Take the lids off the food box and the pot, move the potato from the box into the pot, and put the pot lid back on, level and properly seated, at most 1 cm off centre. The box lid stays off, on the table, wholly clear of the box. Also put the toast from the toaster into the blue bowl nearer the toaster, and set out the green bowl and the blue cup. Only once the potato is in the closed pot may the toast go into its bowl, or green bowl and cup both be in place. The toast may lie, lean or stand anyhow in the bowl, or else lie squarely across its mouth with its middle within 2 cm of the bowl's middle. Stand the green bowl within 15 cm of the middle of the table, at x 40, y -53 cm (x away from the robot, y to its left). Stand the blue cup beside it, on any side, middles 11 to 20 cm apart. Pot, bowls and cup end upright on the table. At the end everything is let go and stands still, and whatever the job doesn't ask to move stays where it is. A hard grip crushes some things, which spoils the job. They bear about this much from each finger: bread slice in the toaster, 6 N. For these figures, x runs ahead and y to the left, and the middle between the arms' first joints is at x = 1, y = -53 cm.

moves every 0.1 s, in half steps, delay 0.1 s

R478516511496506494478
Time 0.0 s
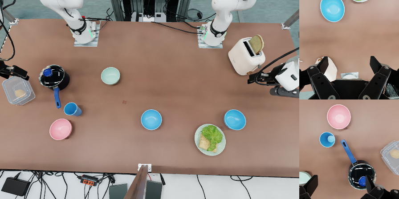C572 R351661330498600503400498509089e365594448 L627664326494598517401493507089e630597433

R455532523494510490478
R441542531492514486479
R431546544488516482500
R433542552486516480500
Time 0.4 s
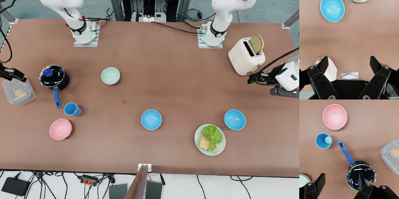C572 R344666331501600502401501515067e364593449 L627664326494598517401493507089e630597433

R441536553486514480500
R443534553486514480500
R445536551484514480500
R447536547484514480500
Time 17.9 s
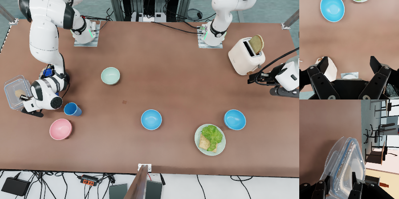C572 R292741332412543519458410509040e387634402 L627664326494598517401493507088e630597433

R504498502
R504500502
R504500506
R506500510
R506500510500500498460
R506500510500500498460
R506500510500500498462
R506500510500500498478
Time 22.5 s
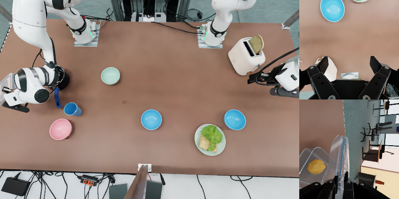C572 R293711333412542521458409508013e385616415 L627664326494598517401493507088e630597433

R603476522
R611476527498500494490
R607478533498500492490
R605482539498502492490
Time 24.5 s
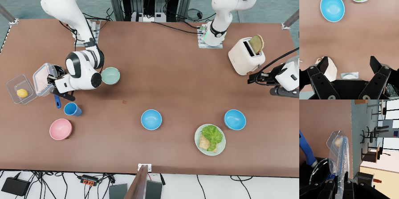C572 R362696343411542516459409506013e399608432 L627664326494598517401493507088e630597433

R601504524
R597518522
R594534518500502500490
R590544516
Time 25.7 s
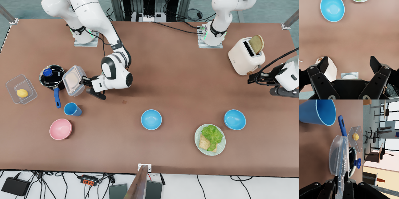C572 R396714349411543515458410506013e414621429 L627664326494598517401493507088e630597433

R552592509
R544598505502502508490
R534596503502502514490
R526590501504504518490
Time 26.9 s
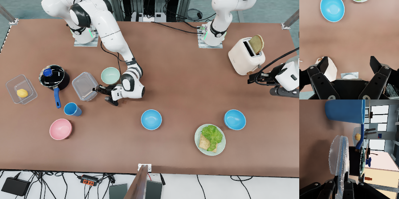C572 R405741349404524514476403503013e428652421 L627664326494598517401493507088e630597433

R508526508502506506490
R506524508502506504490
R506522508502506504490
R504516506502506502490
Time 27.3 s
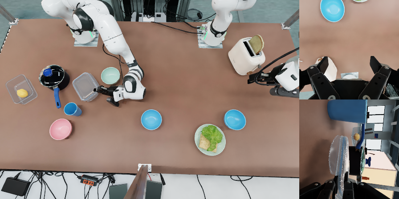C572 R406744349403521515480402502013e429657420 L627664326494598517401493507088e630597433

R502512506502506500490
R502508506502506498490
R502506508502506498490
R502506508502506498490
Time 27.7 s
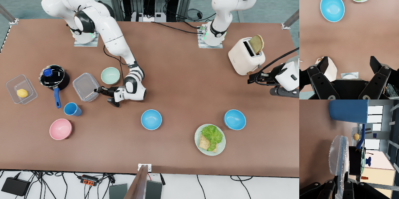C572 R406745349403519515481402503013e429659420 L627664326494598517401493507088e630597433

R502506508502506498490
R502508508502506496490
R502508506
R500506504
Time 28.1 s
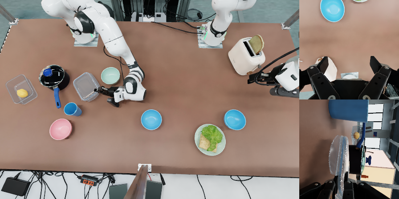C572 R406745350403520517480402502013e428660419 L627664326494598517401493507088e630597433

hold
hold
hold
hold
R502498502500498502515
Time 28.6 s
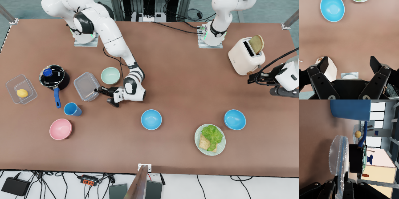C572 R406746350404521518479402502013e428660419 L627664326494598517401493507088e630597433

R500498502500500502515
R500498500500500502515
R500498500500498500506
hold
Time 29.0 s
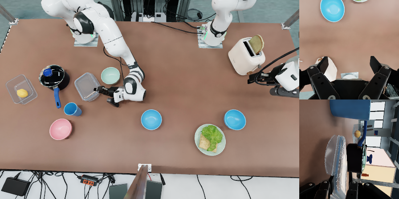C572 R406746350404520518480402502028e428660419 L627664326494598517401493507088e630597433

hold
hold
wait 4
R520500494
R542500489
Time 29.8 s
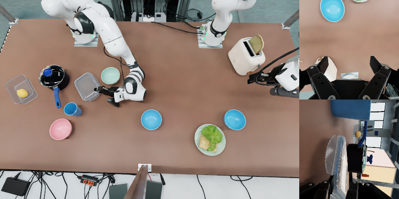C572 R407746350404521518479402502029e428660419 L627664326494598517401493507088e630597433

R564492486
R580484484
R552452493500504498500
R522422499498506492500
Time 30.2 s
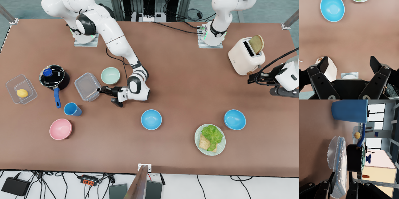C572 R414743349404521516479402503029e429663419 L627664326494598517401493507088e630597433

R472426511494510480540
R436432522489514470540
R423448534489516468540
R407462550489518462538
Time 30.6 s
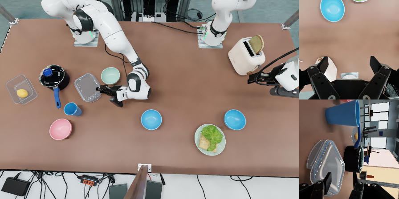C572 R413735346405528516473404508051e427654420 L627664326494598517401493507088e630597433

R403472560487518460525
R413482560487516464511
R411482562487516464500
R411482562485516462500
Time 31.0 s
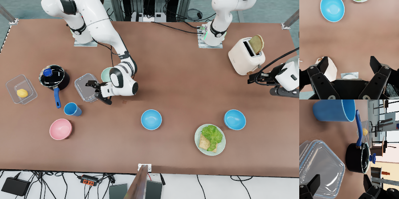C572 R401731350413544520458411516083e419632423 L627664326494598517401493507088e630597433

R423486554487514464500
R421482554485516462500
R419480552483516458500
R429482548485516462500
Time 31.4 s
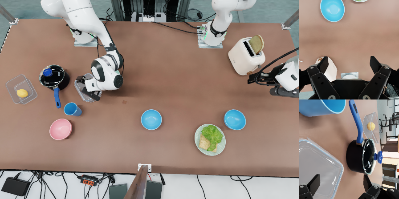C572 R388729354422558521446419524083e407616428 L627664326494598517401493507088e630597433

R425478548483516460500
R425476548483516460500
R433478542483514464500
R429476542483512462500
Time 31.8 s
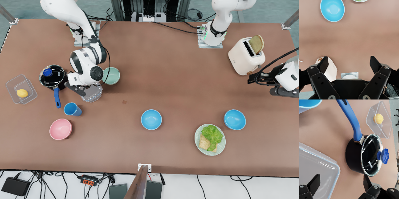C572 R376728359435573521435432534083e393604435 L627664326494598517401493507088e630597433

R425474540481512462500
R431474534483508466500
R425470534483508464500
R421468532481506464500
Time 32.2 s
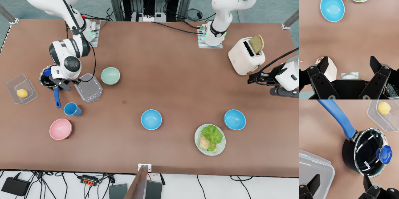C572 R366726363450584520428446544083e379596444 L627664326494598517401493507088e630597433

R427470528481506468500
R423468530481506466500
R421466530479506464500
R429468526481506468500
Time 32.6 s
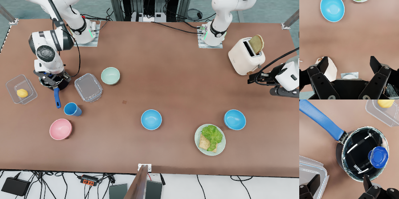C572 R354724367465592516424462552083e366592454 L627664326494598517401493507088e630597433

R425466528479506466500
R429466526481506468500
R435468524481506468500
R456472517485504476500
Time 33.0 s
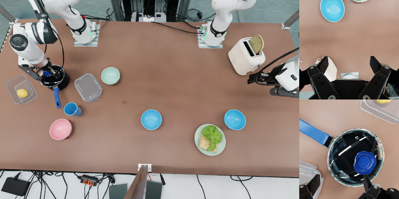C572 R343721371480597510422478558083e355591465 L627664326494598517401493507088e630597433

R466474513485504478500
R476476509488504480500
R476478507490504482500
R476480507490502482500
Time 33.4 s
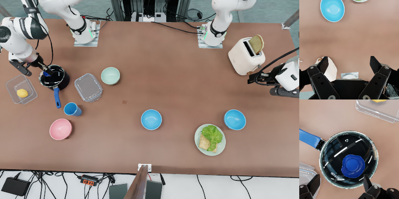C572 R336720374489599506422488561083e349592473 L627664326494598517401493507088e630597433

R478480505490502484500
R482480504490502486500
R484480504492502486500
R484480504492502486500
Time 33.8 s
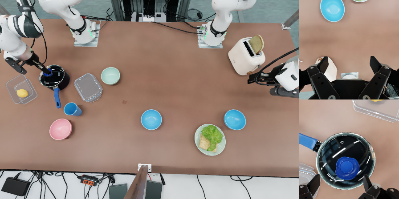C572 R332719375495600503422494563083e347593476 L627664326494598517401493507088e630597433

R484480502492502486500
R486480500492502490500
R492480498492502492500
R498482496494500494500
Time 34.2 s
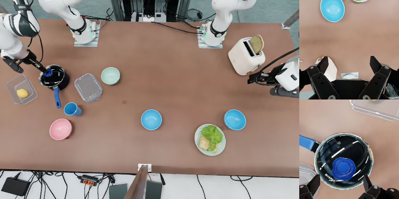C572 R330719376498600502423497564083e345593478 L627664326494598517401493507088e630597433

R500482496494500494500
R500484498494500494500
R500484498494500496500
R500484498494500496500
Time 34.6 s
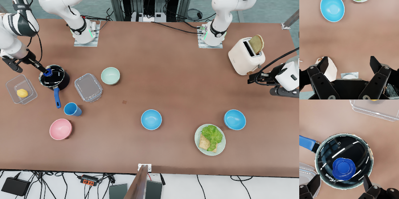C572 R330718375499600501423499564083e345593479 L627664326494598517401493507088e630597433

R500488500
R502492500
R504498500
hold
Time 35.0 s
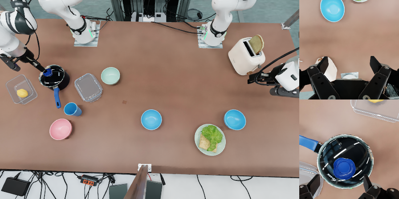C572 R330716375501600498423502564083e344594481 L627664326494598517401493507088e630597433

hold
hold
R496504500
R494502498
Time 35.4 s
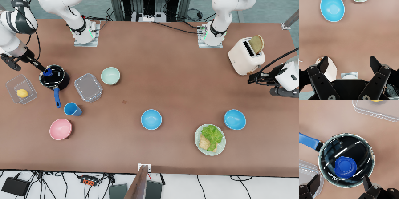C572 R331716375502600498423502564083e344594482 L627664326494598517401493507088e630597433

R494502498
R494502498
R496502498
R496502498
R496528498
R494548498
R494562498
R494554500
R498548498
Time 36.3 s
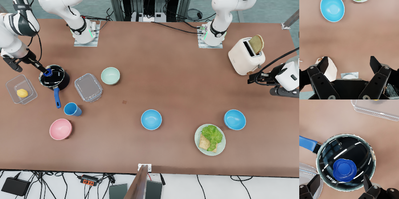C572 R330721375501600498424503565083e345593479 L627664326494598517401493507088e630597433

R500540496
R502536494
R502532496
R502528498
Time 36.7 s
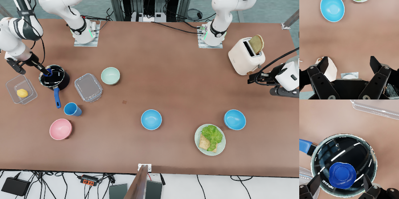C572 R330726375501600498424502565083e348592473 L627664326494598517401493507088e630597433

R502526498
R504526496
R504526496
R504522496
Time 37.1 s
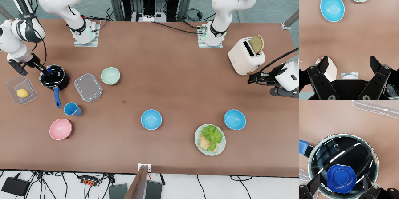C572 R329729375501600498424502565083e349592470 L627664326494598517401493507088e630597433

R502516498
R502510498
R502506498
R504506498
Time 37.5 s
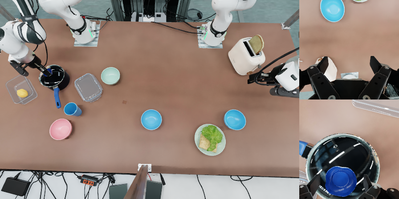C572 R329731375500600499424501565083e350592468 L627664326494598517401493507088e630597433

R504504496
R504504498
R502504498
hold
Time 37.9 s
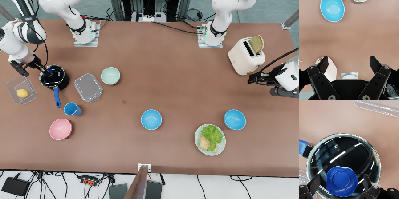C572 R330731375501600499423502564083e349592467 L627664326494598517401493507088e630597433

hold
hold
hold
hold
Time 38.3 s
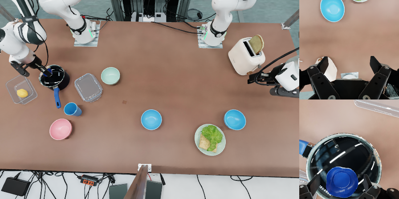C572 R330732375501600499423501564083e350592467 L627664326494598517401493507088e630597433

hold
R500498500500500500460
R500498500500500500460
R500498500500500500460
R500498500500500500460
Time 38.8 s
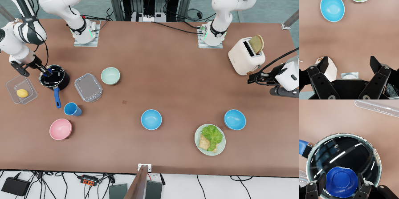C572 R330732375501600499423501564060e350592467 L627664326494598517401493507088e630597433

R500498500500500500460
R500498500500500500460
R500498500500500500460
hold
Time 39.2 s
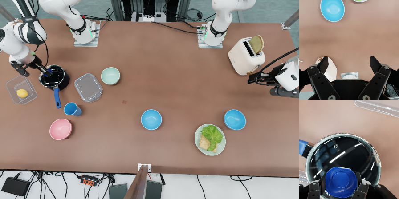C572 R330732375501600499423501564057e350592467 L627664326494598517401493507088e630597433

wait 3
R500454500
R500410500
R476412517
R453424533
R433450552494502498490
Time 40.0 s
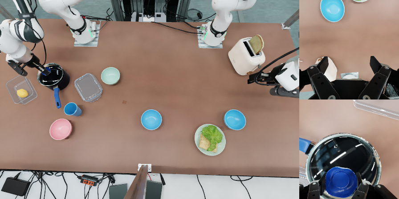C572 R329726375500600501422499563057e349592471 L627664326494598517401493507088e630597433

R424472566
R426486572
R432494570
R434496570
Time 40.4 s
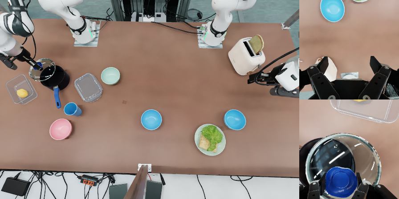C572 R317723383500600501424500565057e346593480 L627664326494598517401493507088e630597433

R436496568
R436494566
R436494566
R434496566
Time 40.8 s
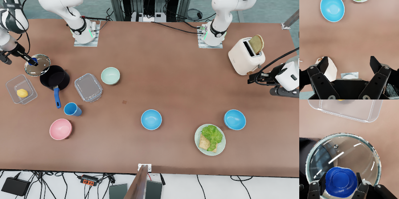C572 R305724393500600501424500565057e345594485 L627664326494598517401493507088e630597433

R436498564
R443520555
R449540547
R457552535
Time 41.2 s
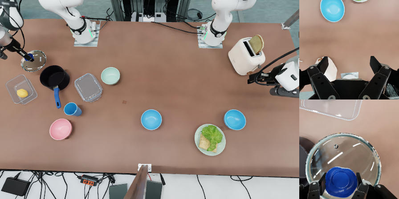C572 R295726402502600500424501565057e345595488 L627664326494598517401493507088e630597433

R467572527
R474582519
R480584512504498506490
R482570508506498506490
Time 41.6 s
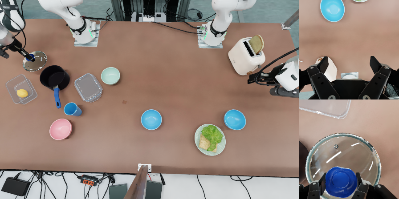C572 R291736406504600496423505564057e342595484 L627664326494598517401493507088e630597433

R482556506506498508490
R482544504506498508490
R486536502504500506490
R490530502
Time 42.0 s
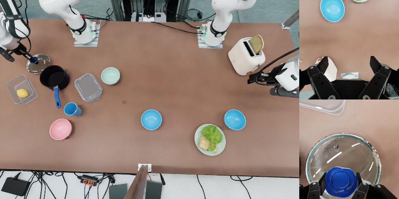C572 R290745407502600499423503564057e341594471 L627664326494598517401493507088e630597433

R492524498
R490520498
R492518496
R494518492
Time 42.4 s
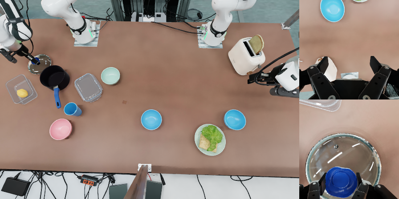C572 R289748409501600500423501563057e339595467 L627664326494598517401493507088e630597433

R498518488
R500518484
R502516482
R502512482
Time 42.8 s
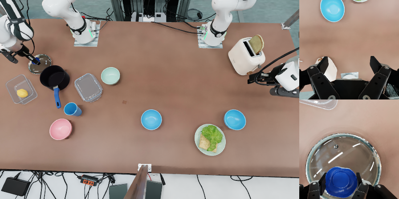C572 R288750409500600501423499563057e338596467 L627664326494598517401493507088e630597433

R502510484
R500508484
R498506486
R498506486
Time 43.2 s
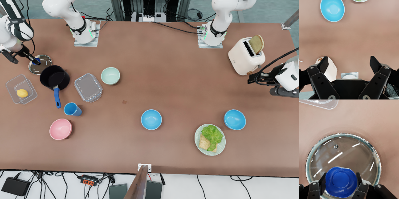C572 R289751409500600501423500564057e336596467 L627664326494598517401493507088e630597433

R500506486
R502506490
R502504494
hold
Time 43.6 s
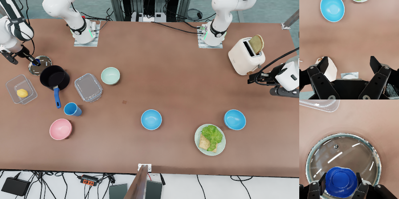C572 R289751407501600499423501564057e334597468 L627664326494598517401493507088e630597433

hold
R498496502
R498496504
R498496504
R498496504
R498496504
R498496504
R498496504
R498496504
R498498506
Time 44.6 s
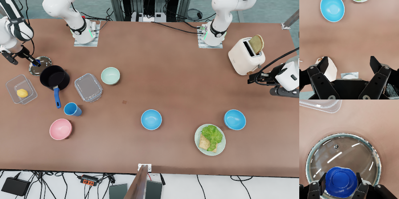C572 R289752407502600498423503564057e333598469 L627664326494598517401493507088e630597433

R498498506
R498498506
R498498506
R500500506
R502500504
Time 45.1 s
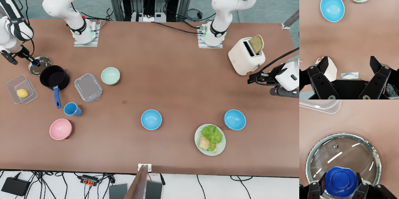C572 R288751407501600499423502564057e333597469 L627664326494598517401493507088e630597433

R504502504500500500522
R504502504500500500522
R506502504500500500522
R504502502500500500514
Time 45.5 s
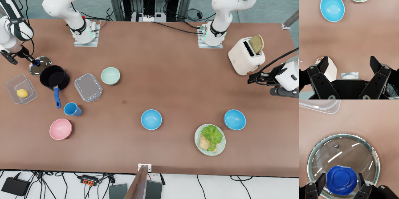C572 R288751407501600499423501564071e334597468 L627664326494598517401493507088e630597433

R506504502
R506504502
R504504500
hold
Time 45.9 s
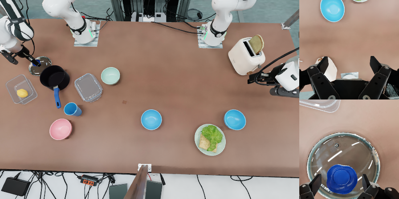C572 R289751407501600499423501564079e334597468 L627664326494598517401493507088e630597433

hold
hold
hold
R498462496
R498422494500502498500
